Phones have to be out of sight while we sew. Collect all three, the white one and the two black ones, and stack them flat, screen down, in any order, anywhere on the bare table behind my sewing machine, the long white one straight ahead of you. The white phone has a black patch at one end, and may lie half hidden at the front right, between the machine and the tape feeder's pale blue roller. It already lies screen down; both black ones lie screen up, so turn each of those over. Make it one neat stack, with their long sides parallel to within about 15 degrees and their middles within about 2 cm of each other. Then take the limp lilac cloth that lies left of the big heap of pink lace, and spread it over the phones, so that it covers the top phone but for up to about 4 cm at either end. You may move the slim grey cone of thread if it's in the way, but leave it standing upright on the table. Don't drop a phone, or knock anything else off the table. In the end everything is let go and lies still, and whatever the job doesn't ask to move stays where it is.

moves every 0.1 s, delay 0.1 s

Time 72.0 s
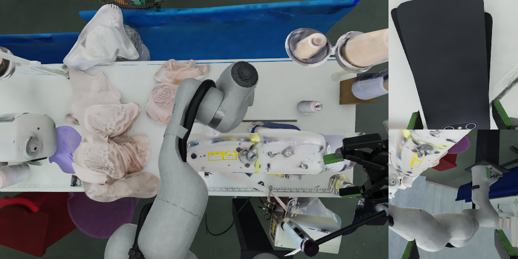C595 R564627214422553466551522417088e570574135 L505721259480597485561500421083e468626165

L474480508499503498500
L469493510499502497500
L471493508500502497500
L472491505500503498500
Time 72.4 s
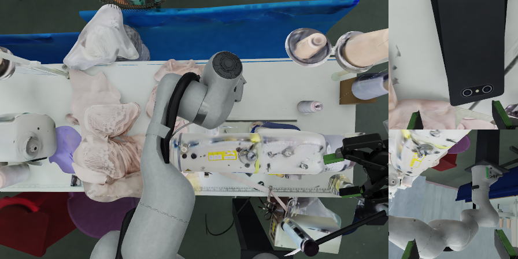C595 R564627214422553466551522417088e570574135 L495713262482597484559497419083e463619165

L467493505500504497500
L464495504499504497500
L465495502499503497500
L468494501500503497500
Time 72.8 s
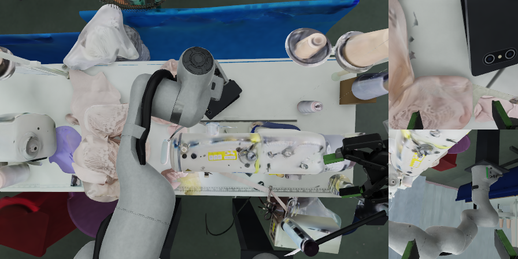C595 R564627214422553466551522417088e570574135 L481710264485598484555495416083e457611165

L468493499500504497500
L466493496500504497500
L467493495500504497500
L467493493500504497500
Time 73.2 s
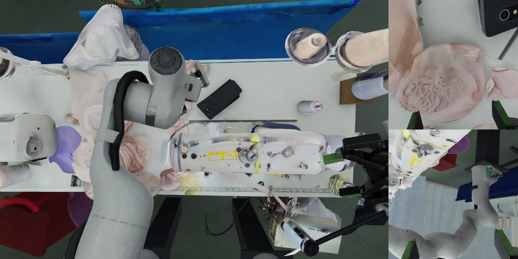C595 R564627214422553466551522417088e570574135 L467707263488598484550492414083e450603163

L467493491500504497500
L467493490500504497500
L481496494500502498500
L481497493500502498500e486488494
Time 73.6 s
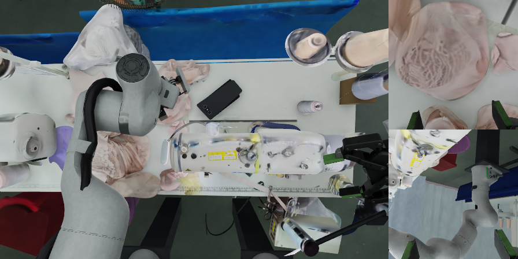C595 R564627214422553466551522417088e570574135 L454704260491598484545490411083e444595159

L477496491501504498500e485486491
L464492488501504497500
L477493492501502498500
L484496492500503498500
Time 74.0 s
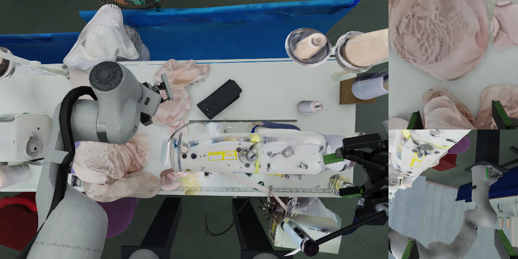C595 R564627214422553466551522417088e570574135 L443702256494599485541489409083e438590155

L480498490501504498500
L464493486501504497500
L477494491501502498500
L484496491501502498500
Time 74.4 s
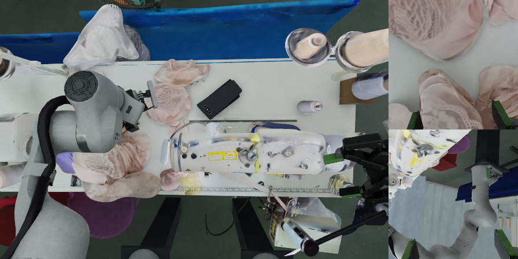C595 R564627214422553466551522417088e570574135 L433700251496599486536488407083e434585151

L481498489501504498500
L465494484501504497500
L477494490
L484497491501502499500
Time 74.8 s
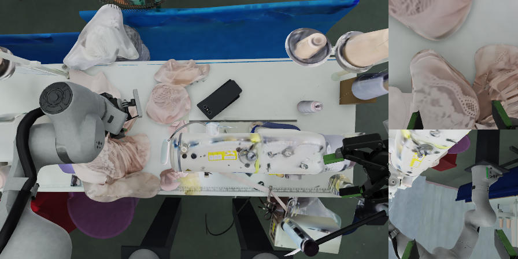C595 R564627214422553466551522417088e570574135 L423698246498599487532488406083e430581146

L480499489501503499500
L465496483502504498500
L477496489501502498500
L484498490501502498500
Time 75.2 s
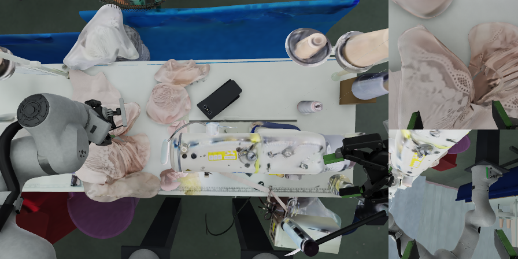C595 R564627214422553466551522417088e570574135 L413696241500599488527489404083e427578142

L480499489501504498500
L466497482502504497500
L478497488502502498500
L485500490501502498500
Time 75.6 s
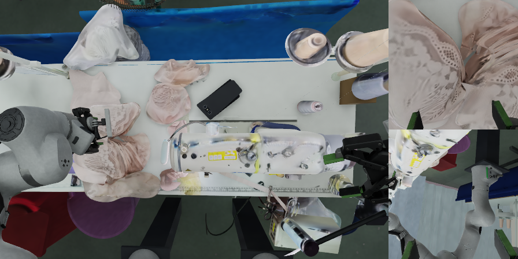C595 R564627214422553466551522417088e570574135 L404696235502599490523489403083e424575138

L480502488501503498500
L466500482502504498500
L478498488502502499500
L486501489502502498500
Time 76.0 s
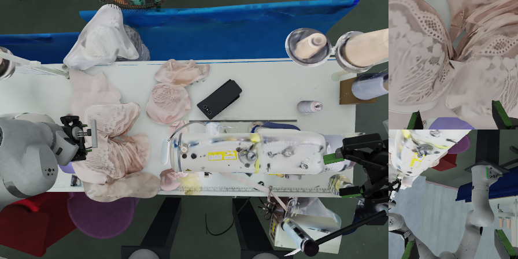C595 R564627214422553466551522417088e570574135 L394696229504600491518491402083e421573134

L481505487502504498500
L466505480502504497500
L480501488
L486503490502502499500
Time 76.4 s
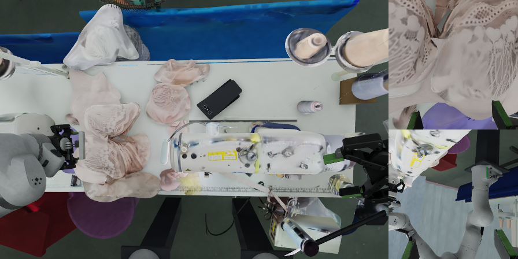C595 R564627214422553466551522417088e570574135 L385697223507600493514492401083e419572131

L482508486502503499500
L469511478503503498500
L471512479503504497500
L478514482503504497500
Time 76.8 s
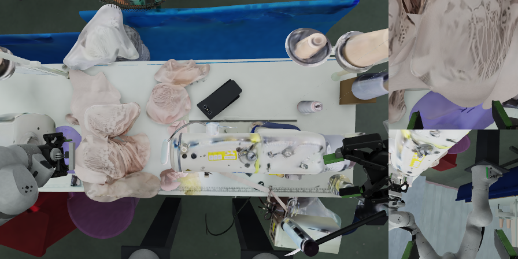C595 R564627214422553466551522417088e570574135 L376700216509600495509494401083e417571130

L478516481502504498500
L484510489
L488512491502502499500
L490514491502503498500
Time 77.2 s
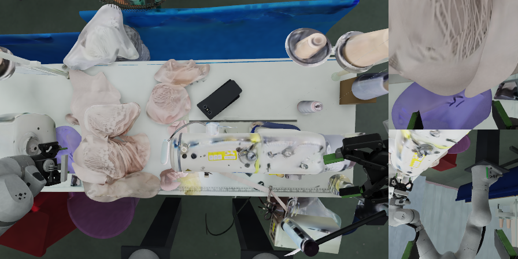C595 R564627214422553466551522417088e570574135 L369706209511599497504497400083e413572129

L485518486502502498500
L487514490
L495506497
L496506497501501500500
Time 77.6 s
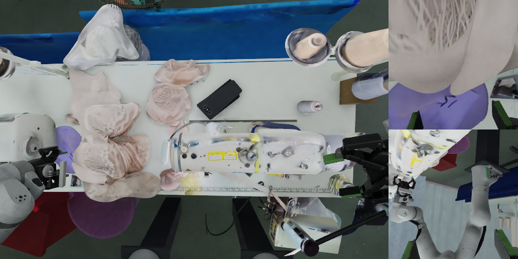C595 R564627214422553466551522417088e570574135 L364711205513599499502498400083e411573130

L495508496501502499500
L494509495
L495507497
L496505498501501500500
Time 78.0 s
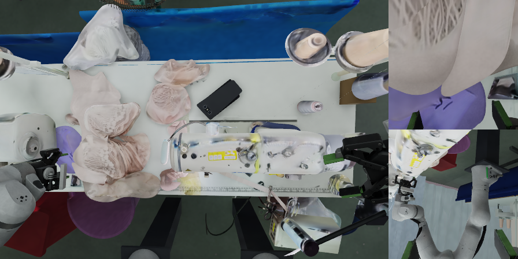C595 R564627214422553466551522417088e570574135 L363714203514599499500499400083e410574131

L497506497
L496507497
L497506498
L498503500
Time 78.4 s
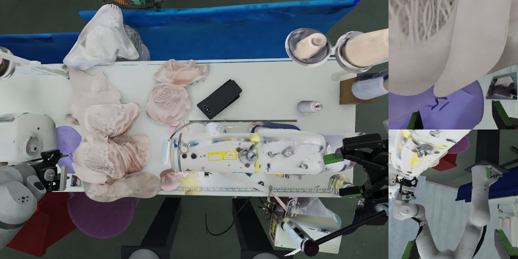C595 R564627214422553466551522417088e570574135 L362716201514599499499499400083e409574131

hold
hold
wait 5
L501507500501501500460
L503514500501501500460
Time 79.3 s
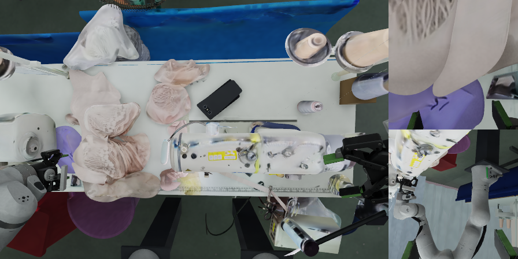C595 R564627214422553466551522417088e570574135 L362717201514599500499500400082e408575132

L504519499500501500460
L503516500500501500460
L502511500500500500468
L501505500500500500478
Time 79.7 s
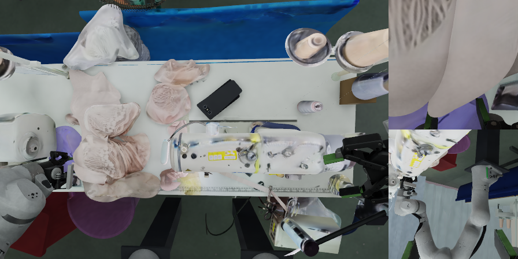C595 R564627214422553466551522417088e570574135 L363724201514599500498500400045e407577134

L501505500500500500488
L501505500
L501508500
L502508500
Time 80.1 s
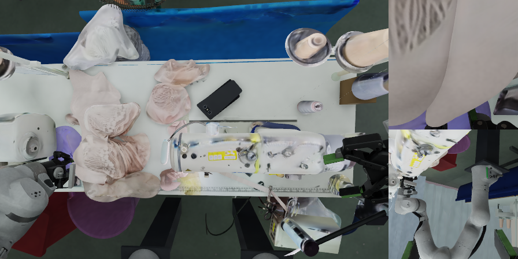C595 R564627214422553466551522417088e570574135 L363726201514599500498500400028e406578136

L502506500
L501505500
L500503499
hold
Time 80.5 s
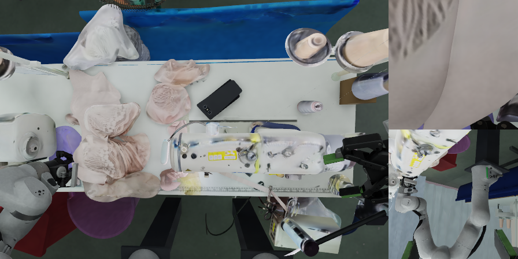C595 R564627214422553466551522417088e570574135 L364729201514599500498500400028e405579137

hold
hold
hold
L501500500500501500472
L501500500500501500472
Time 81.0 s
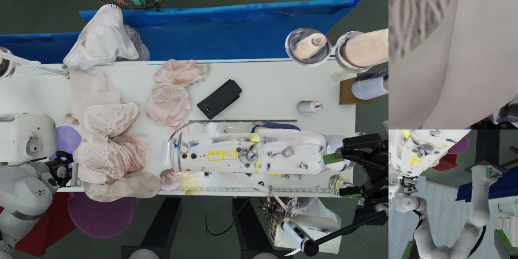C595 R564627214422553466551522417088e570574135 L364729201514599500497500400026e405580137

L500500500500500500475
L500500499500500500486
L500500500500500500492
L501500500500500500492
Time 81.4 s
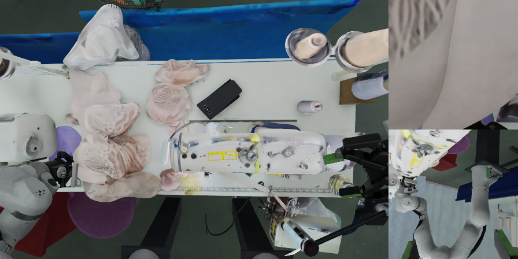C595 R564627214422553466551522417088e570574135 L364729201514599500497500400009e405579137

L500500500500500500492
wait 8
L498492500500500501492
L496485501500500502492
L496479500500500503492
L498480499499500503492
L498476500500501504492
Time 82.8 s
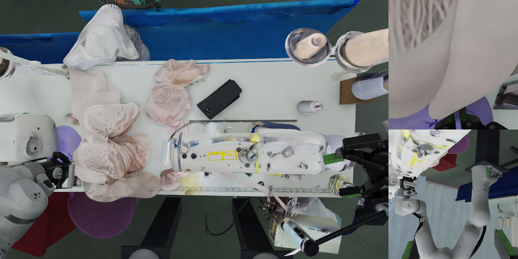C595 R564627214422553466551522417088e570574135 L362723201511599500497501400009e408576134

L498471501500501505492
L499459502500500506492
L499452502499499506492
L500446505499499504492
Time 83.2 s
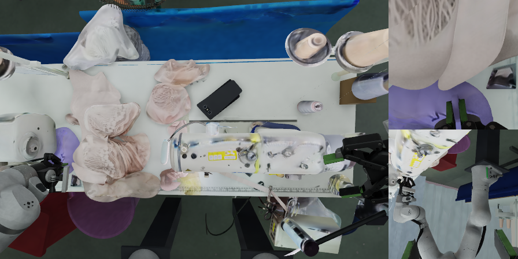C595 R564627214422553466551522417088e570574135 L362709203504600501497501400009e413571127

L500445505499498503492
L503445508499496502492
L507446509499494501492
L515449512499493500492
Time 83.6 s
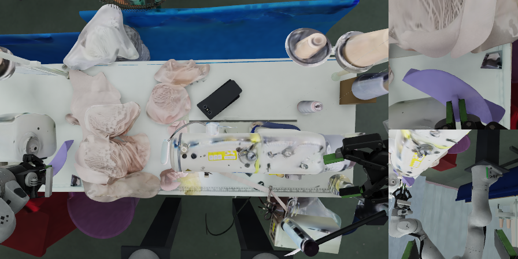C595 R564627214422553466551522417088e570574135 L362686206499600501501501400009e420565116

L520452513499492500492
L531458516499491500492
L537462517499491500492
L535473516499493500492
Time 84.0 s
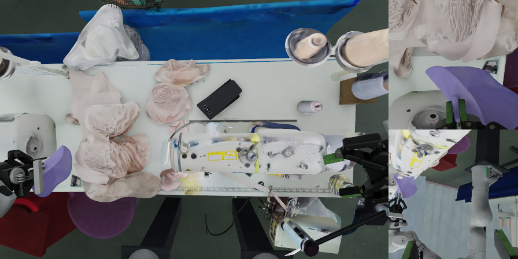C595 R564627214422553466551522417088e570574135 L373667212500600501514501401009e424563110

L529482514499494500492
L525486513500494500492
L517490509500496500492
L520491510500497500492
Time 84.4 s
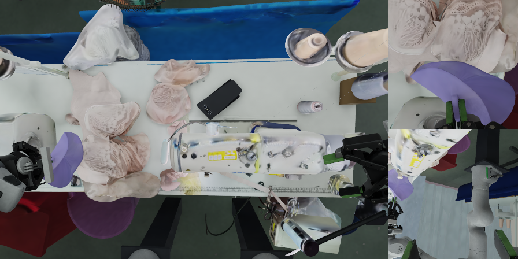C595 R564627214422553466551522417088e570574135 L385659219500600501522501403009e426563109

L523492512499495499492
L533490518499494499492
L521494512499497500492
L517497512500497500492
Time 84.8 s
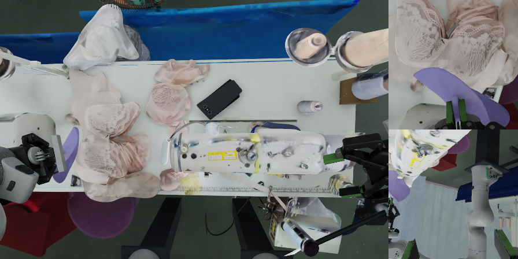C595 R564627214422553466551522417088e570574135 L395656224500600500528500404009e428563111

L522498513500495500492
L533496520500494500492
L521498513499496500492
L516499512499496500492
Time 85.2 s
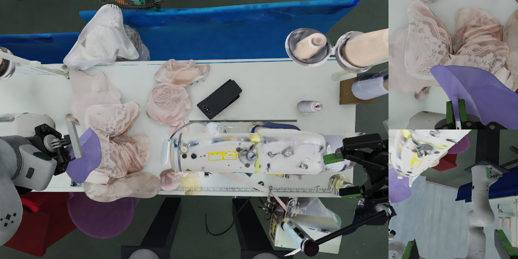C595 R564627214422553466551522417088e570574135 L406655230500600500535500406009e429564114

L521500515500495500492
L533501521500495500492
L520501514500496500492
L515502514499496501492
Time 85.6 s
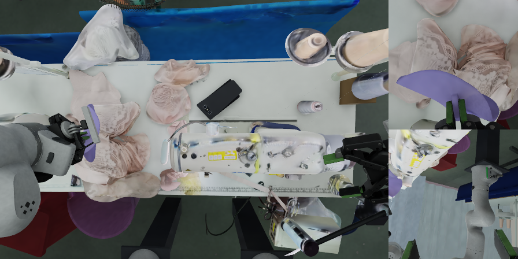C595 R564627214422553466551522417088e570574135 L415655236500600500541500409008e429565119

L521503516499495500492
L532505522499494500492
L518503514500496500492
L515502513500497501492
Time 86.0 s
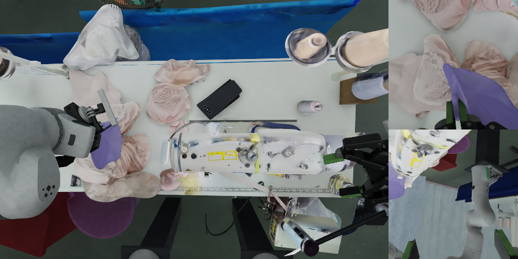C595 R564627214422553466551522417088e570574135 L425657243501600500547500412008e430568125

L522503515500495501492
L532507522500494501492
L519506515500496500492
L515503513500496500492
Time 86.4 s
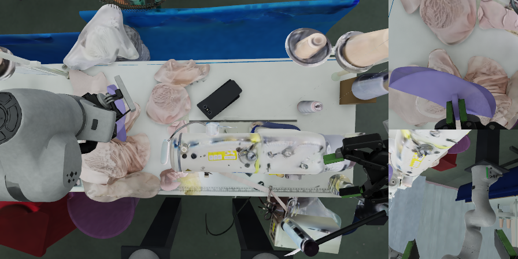C595 R564627214422553466551522417088e570574135 L434660250500600500553500415008e432570131

L521504513501495500492
L534507519501495500492
L521506513500497500492
L517503512501496500492
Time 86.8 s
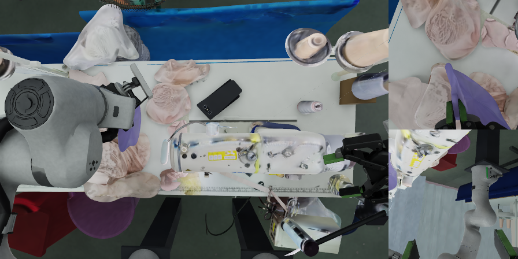C595 R564627214422553466551522417088e570574135 L444662255500600502558501419008e434573136

L523503512502495500492
L535507515502495500492
L522507511501496501492
L517504510502496500492
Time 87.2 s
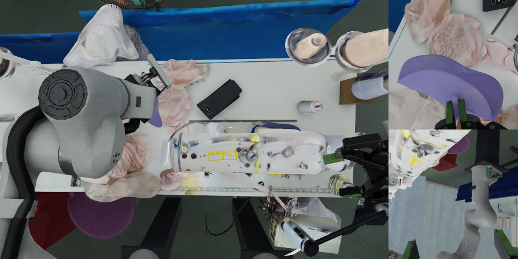C595 R564627214422553466551522417088e570574135 L454664260500600504563503423008e436576140

L524503509503495500492
L536507510503495500492
L523506508501496500492
L518507508501496500492
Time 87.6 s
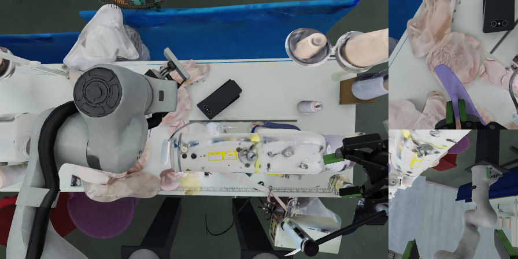C595 R564627214422553466551522417088e570574135 L465667264500600507568505427008e440578143

L523508507502495500492
L537513507503495500492
L523509505502497500492
L514511504501497500492
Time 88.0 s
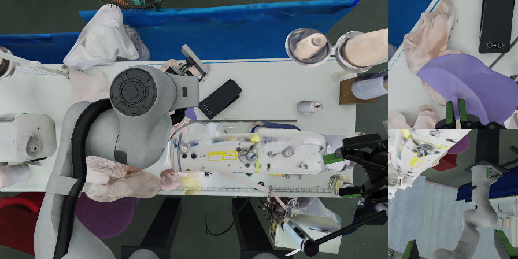C595 R564627214422553466551522417088e570574135 L476671266500600510573507432008e443581146

L518515503501497500492
L531524503501497500492
L520516503
L511515503
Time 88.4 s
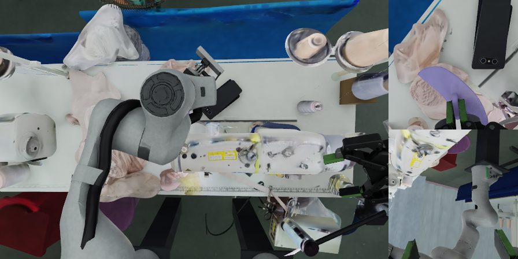C595 R564627214422553466551522417088e570574135 L485678267500599511576507435008e447585149

L514519500
L525530498499500500492
L517520500
L513514502
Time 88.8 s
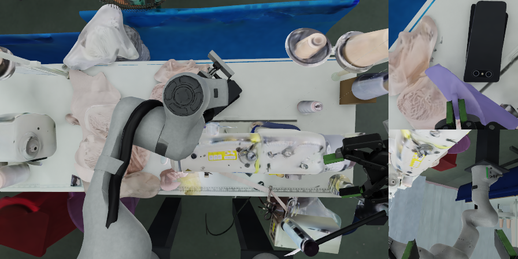C595 R564627214422553466551522417088e570574135 L492687266500599510576506435008e450589152

L517516499499500501492
L527527497498500501492
L519519501
L514513502499500500492
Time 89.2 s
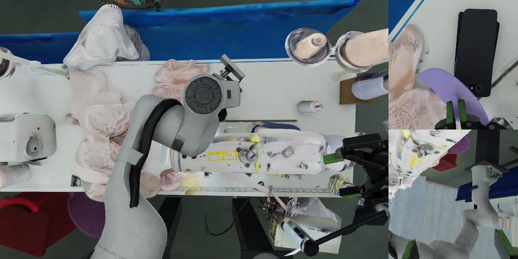C595 R564627214422553466551522417088e570574135 L501696265500600508576505435008e454594155

L518515500498500500492
L529525498497500500492
L520518501
L516513501
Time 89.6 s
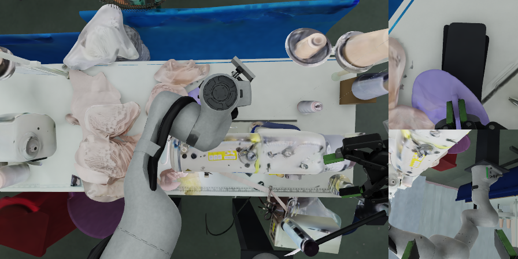C595 R564627214422553466551522417088e570574135 L509703265500600506576503435008e458601159

L519513500498500501492
L530523497
L521517501
L516511502499499500492
